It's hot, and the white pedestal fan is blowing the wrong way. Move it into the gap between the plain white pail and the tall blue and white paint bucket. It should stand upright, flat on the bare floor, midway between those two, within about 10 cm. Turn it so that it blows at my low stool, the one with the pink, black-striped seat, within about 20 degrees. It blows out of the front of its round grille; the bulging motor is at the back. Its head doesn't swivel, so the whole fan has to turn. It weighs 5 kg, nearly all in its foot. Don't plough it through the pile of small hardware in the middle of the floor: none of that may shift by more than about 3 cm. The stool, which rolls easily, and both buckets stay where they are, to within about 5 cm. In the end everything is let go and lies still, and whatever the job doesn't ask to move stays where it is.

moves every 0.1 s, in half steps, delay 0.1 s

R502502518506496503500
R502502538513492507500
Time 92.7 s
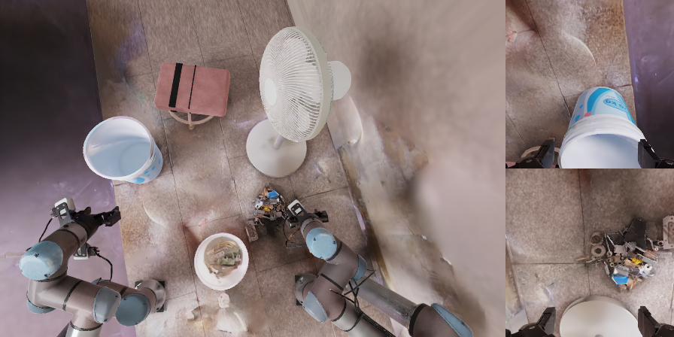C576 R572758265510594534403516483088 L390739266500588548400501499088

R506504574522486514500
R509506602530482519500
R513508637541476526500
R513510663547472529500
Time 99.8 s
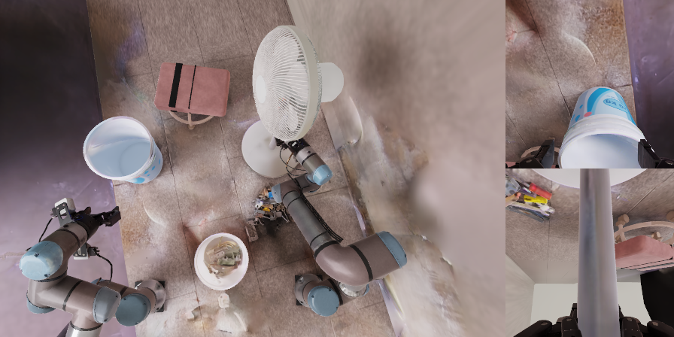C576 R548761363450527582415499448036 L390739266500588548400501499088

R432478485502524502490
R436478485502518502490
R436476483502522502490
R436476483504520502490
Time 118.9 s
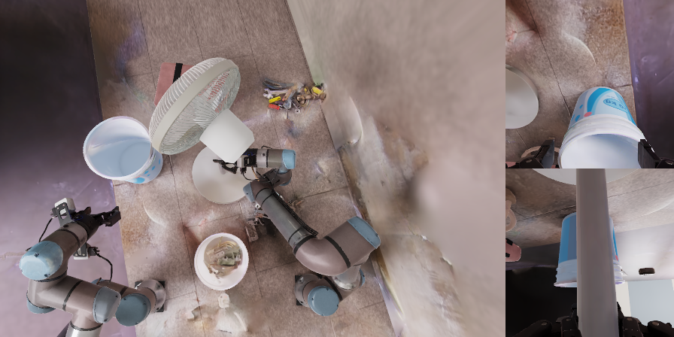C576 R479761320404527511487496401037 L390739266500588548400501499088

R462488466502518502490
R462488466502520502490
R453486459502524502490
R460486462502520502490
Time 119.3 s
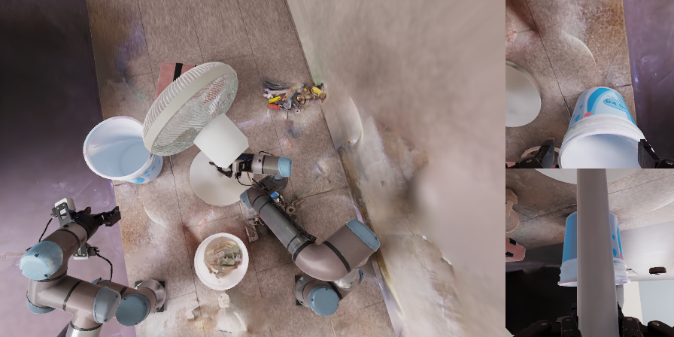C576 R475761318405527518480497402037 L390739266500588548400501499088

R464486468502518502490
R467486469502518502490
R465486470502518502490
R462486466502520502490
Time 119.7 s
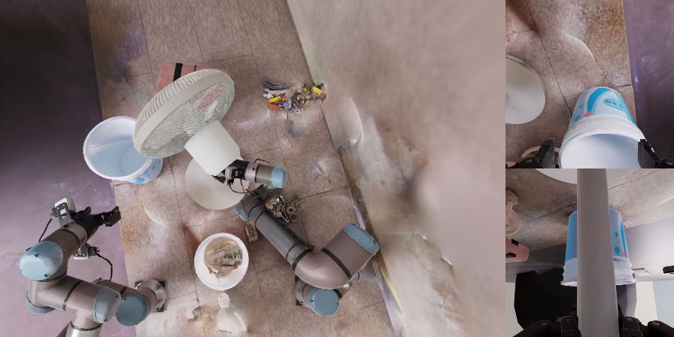C576 R472760314407527525473497404037 L390739266500588548400501499088

R469486473502516502490
R469486471502516502490
R469486471502516502490
R467486469502518502490
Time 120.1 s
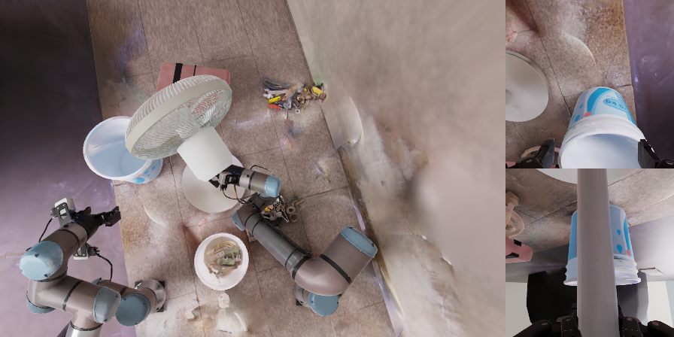C576 R468760311410527533465497406037 L390739266500588548400501499088

R464486466502520502490
R471486471502516502490
R464484468502520502490
R456484462502526502490
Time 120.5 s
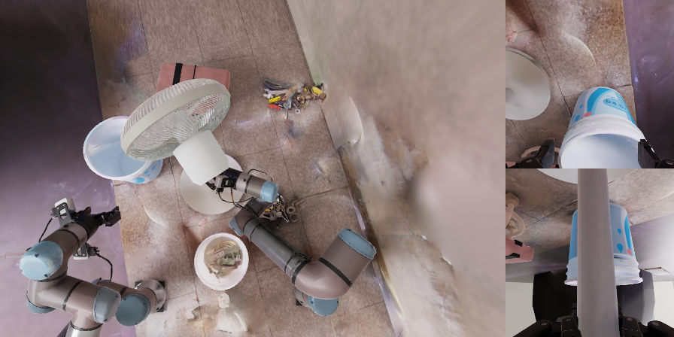C576 R466760310411527537461498408037 L390739266500588548400501499088

R451484457502524502490
R457484458502524502490
R469484469502518504490
R469484469502516504490
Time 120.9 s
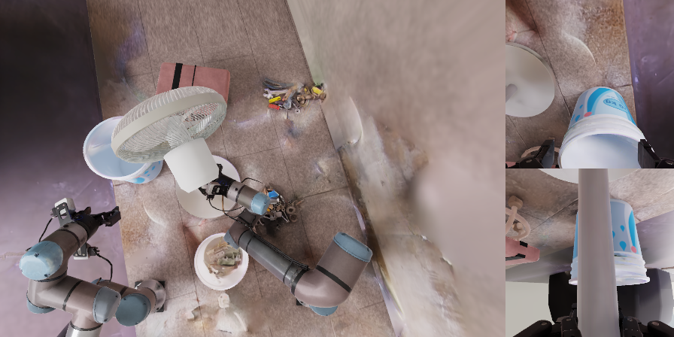C576 R461760305416528546452498412037 L390739266500588548400501499088

R469484471502516504490
R467484469504518504490
R464484466504520502490
R471484471502516502490
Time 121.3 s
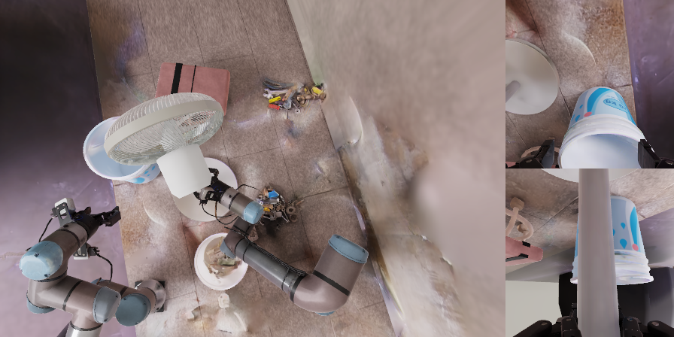C576 R457759302419527552445499416037 L390739266500588548400501499088

R471484471502516502490
R466484467502520502490
R458482460502526502490
R453482455502524502490
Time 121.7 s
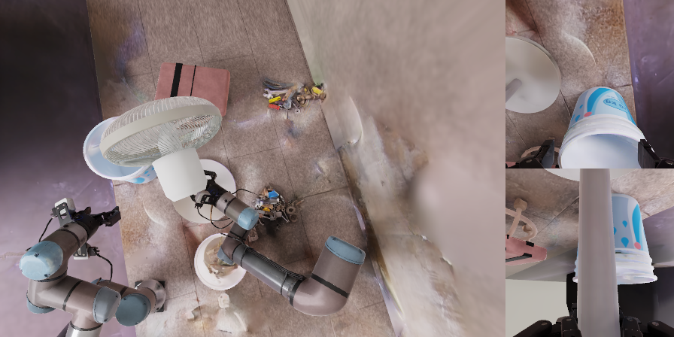C576 R454759300423527558440499420037 L390739266500588548400501499088

R462482462502522502490
R453480457502526502490
R453482453502524502490
R453482455502526502490
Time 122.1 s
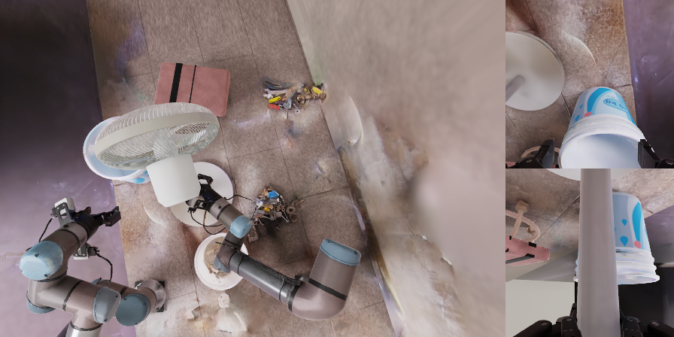C576 R452758298426527561436500423037 L390739266500588548400501499088

R444480448502532502490
R448482449502522502490
R455482457502522502490
R451480455502528502490
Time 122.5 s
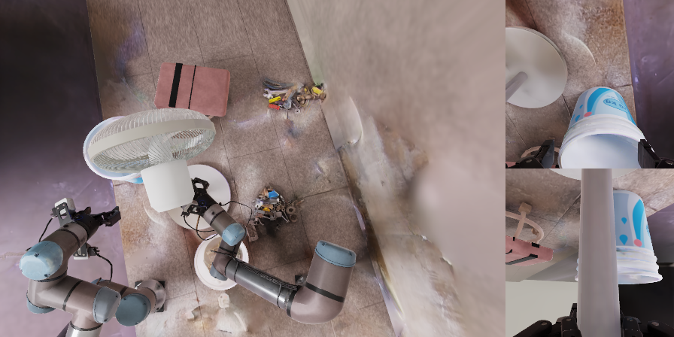C576 R448758295433527569429501430037 L390739266500588548400501499088

R446482449502526504490
R448482449502528502490
R448482449502530502490
R446484445502524502490
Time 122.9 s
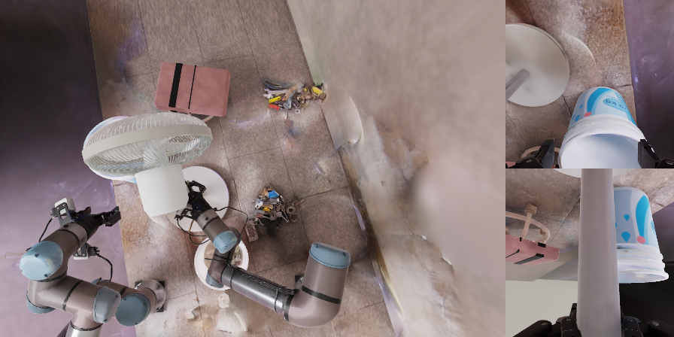C576 R446757293436527572425501434037 L390739266500588548400501499088

R448482447502526502490
R450484449502522502490
R457484458502522502490
R455482457502524502490
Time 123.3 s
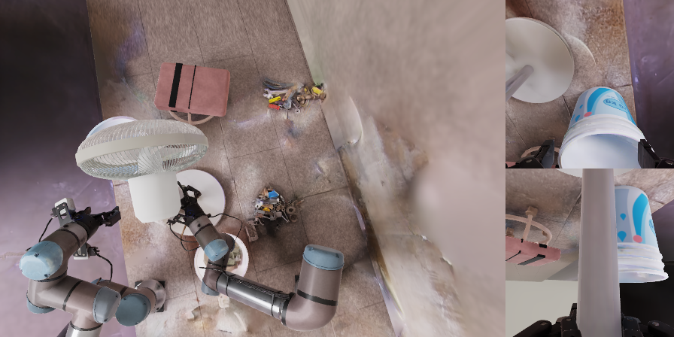C576 R442756289443527578419502441037 L390739266500588548400501499088

R457486456502518502490
R468488467500514502490
R480486478500512504490
R482488482500510504490
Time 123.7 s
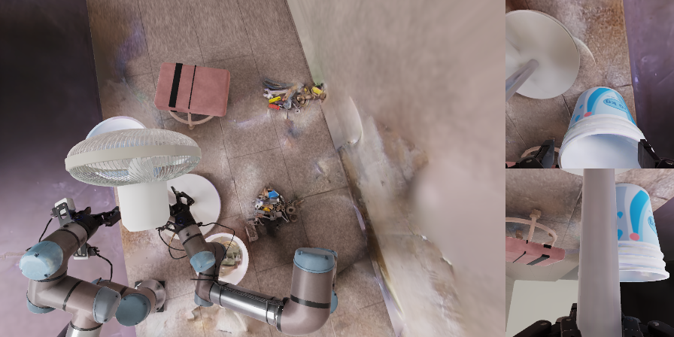C576 R437756284450527582415502447037 L390739266500588548400501499088

R484488484500508504490
R484490486500508504490
R485488488500508502490
R484488486500510504490
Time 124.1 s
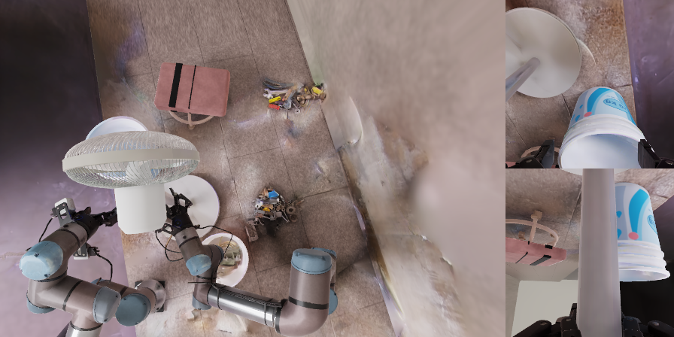C576 R436756283452527583414501450037 L390739266500588548400501499088

R484488484500508502490
R486490485500506502490
R489490489500506502490
R491490491
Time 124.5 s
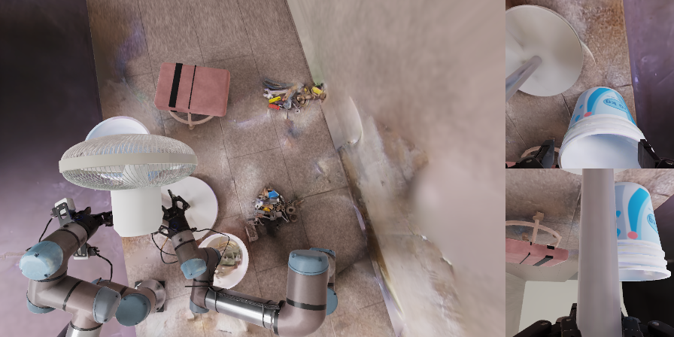C576 R435756282454527585412501452037 L390739266500588548400501499088

R489488489500506504490
R489488489
R489488489
R491488491500504504490
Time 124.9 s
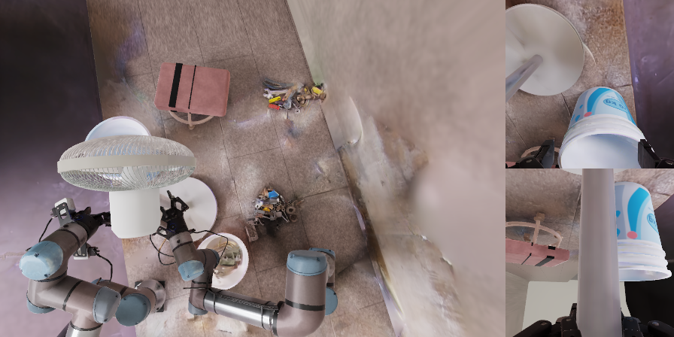C576 R434756281456527586411501454037 L390739266500588548400501499088

R491490493
R493490493500504502490
R491490493
R491490491500506502490
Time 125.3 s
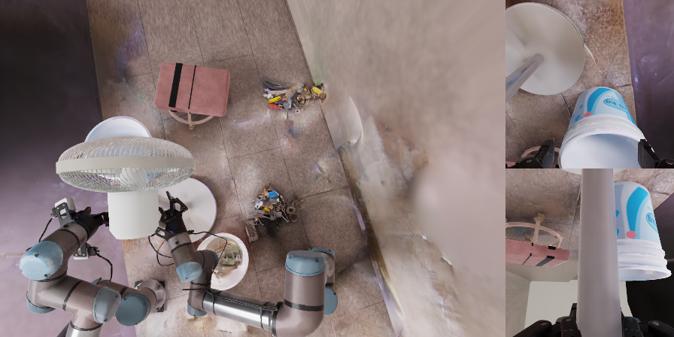C576 R433755280457527586411501455037 L390739266500588548400501499088

R493490493
R493490495
R496490496
R498490496
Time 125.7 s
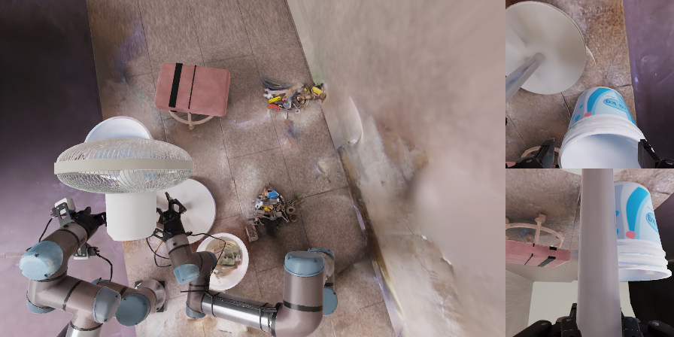C576 R432755279458527587410501456037 L390739266500588548400501499088

R498490498
R500500500500500500490
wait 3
R502500500
R504500500
R506500499
R508500497
R506498497
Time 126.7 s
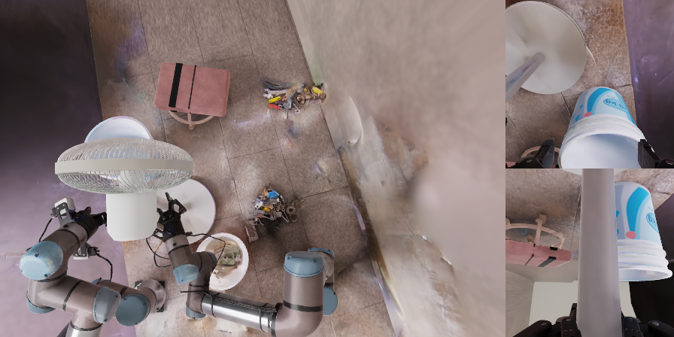C576 R432755279458527587410501457037 L390739266500588548400501499088

R506498499
hold
hold
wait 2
R502498500500500500514
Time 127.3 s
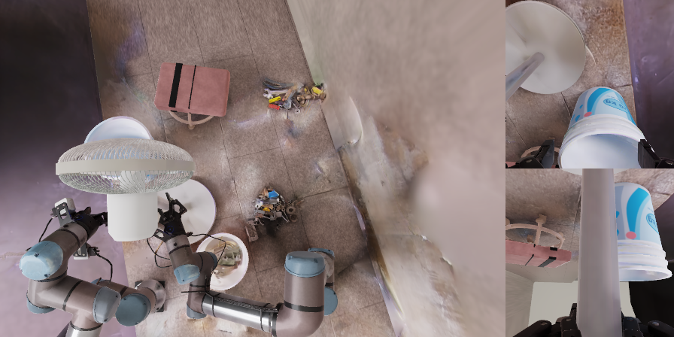C576 R433755279458527587410501456037 L390739266500588548400501499088

R502498500500500500505
R502498500500500500505
R502498500500500500505
hold
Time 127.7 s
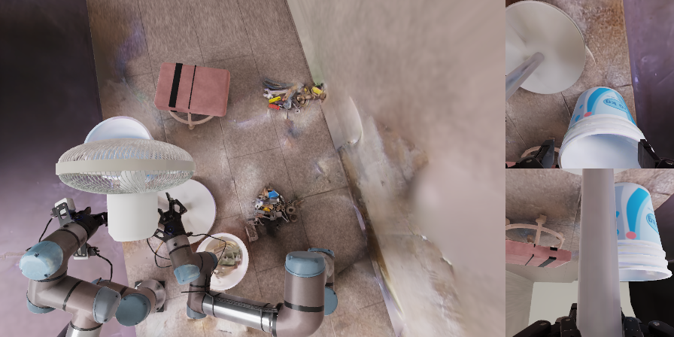C576 R433755279458527587410501456041 L390739266500588548400501499088

hold
hold
hold
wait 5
R498500500500500500511
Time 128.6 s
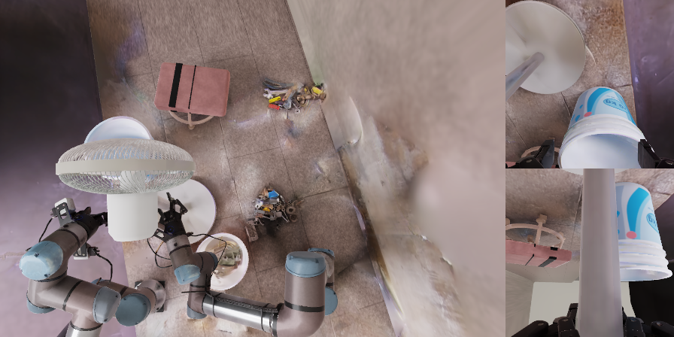C576 R433755279458527587410501456042 L390739266500588548400501499088

R500500500500500500511
R500500500500500500511
R500500500500500500511
hold
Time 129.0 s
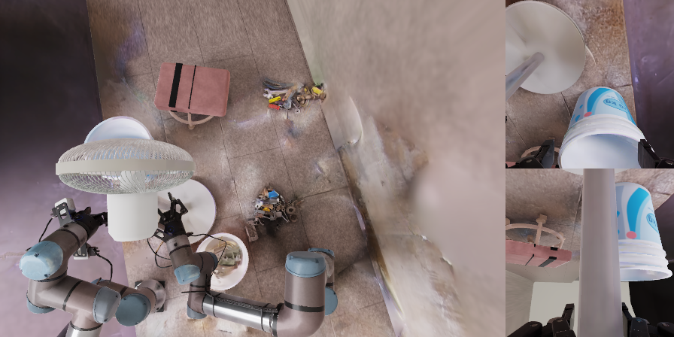C576 R433755279458527587410501456052 L390739266500588548400501499088

hold
hold
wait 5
R502500496500500500522
R503500492500500500522
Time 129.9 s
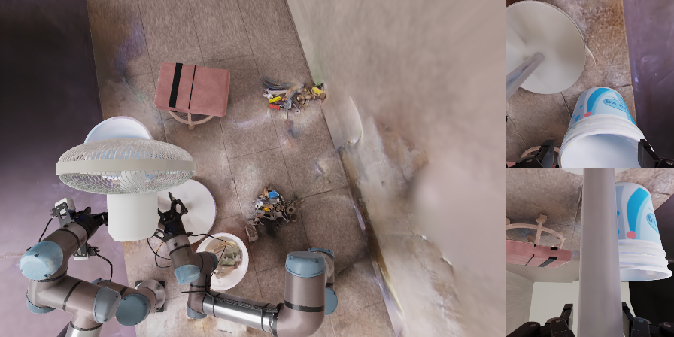C576 R433755279458527587410501456053 L390739266500588548400501499088

R513500472500500500535
R521500455500500500535
R531500434500500500522
R539500417500500500513
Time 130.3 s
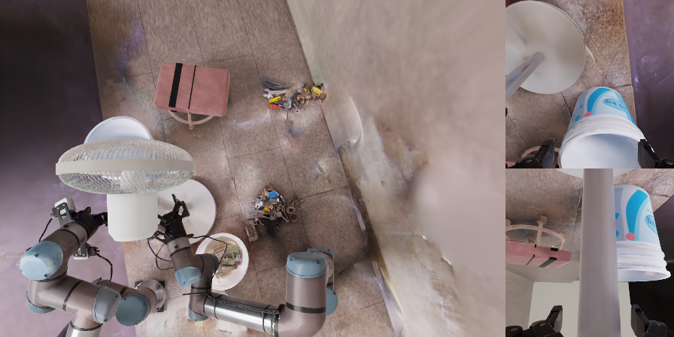C576 R434755276458527587410501456080 L390739266500588548400501499088

R543500411
R543498411
R538498424
R532498438
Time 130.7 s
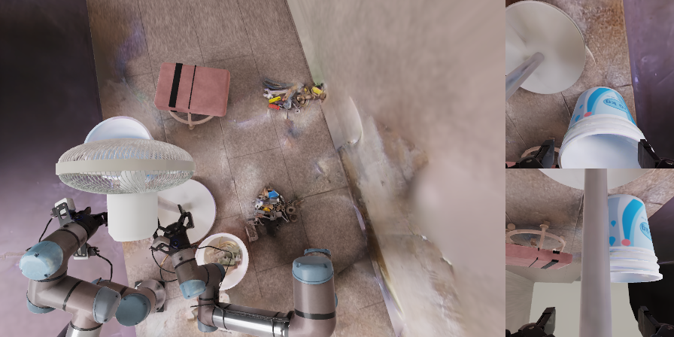C576 R439755266458527587410501456088 L390739266500588548400501499088

R522498457
R513498474
R506498485
R503500494
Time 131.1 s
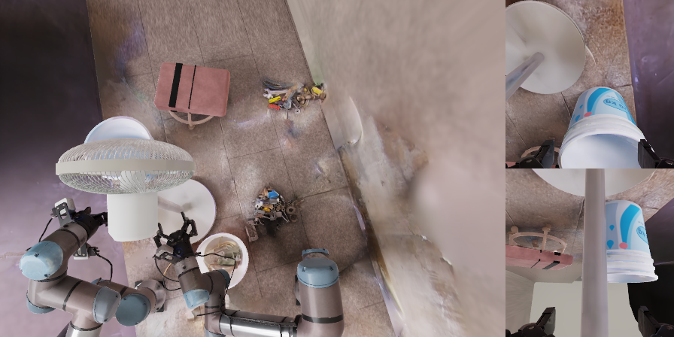C576 R442755261458527587410501456088 L390739266500588548400501499088

R502500496
hold
hold
hold
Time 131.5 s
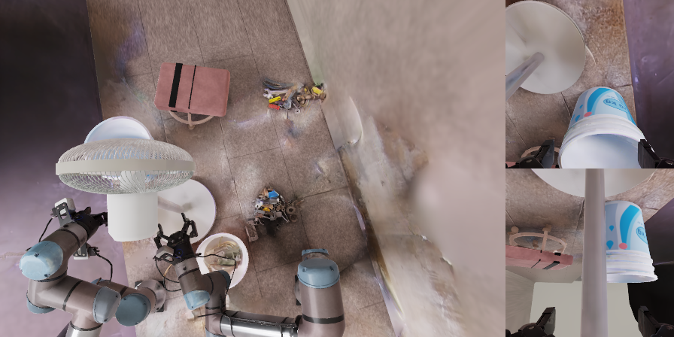C576 R442755260458527587410501456088 L390739266500588548400501499088

hold
hold
hold
hold
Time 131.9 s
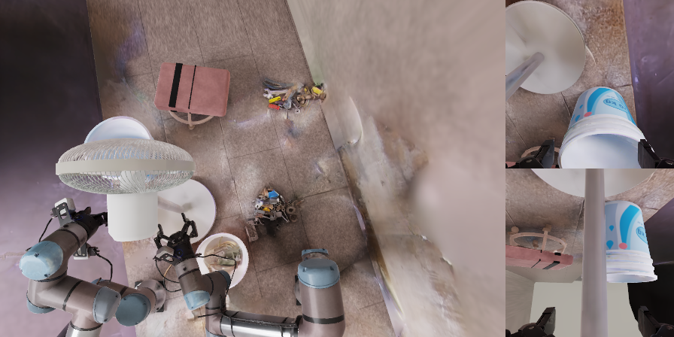C576 R442755260458527587410501456088 L390739266500588548400501499088

hold
hold
hold
hold
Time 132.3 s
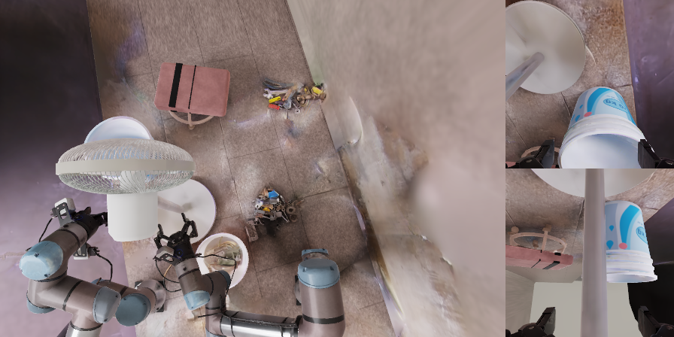C576 R442755260458527587410501456088 L390739266500588548400501499088

hold
hold
hold
hold
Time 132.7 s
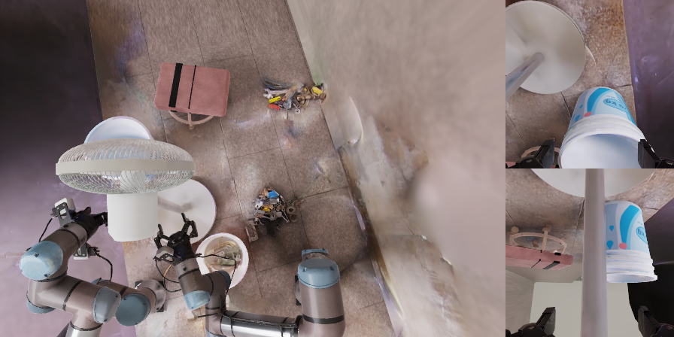C576 R442755260458527587410501456088 L390739266500588548400501499088

done
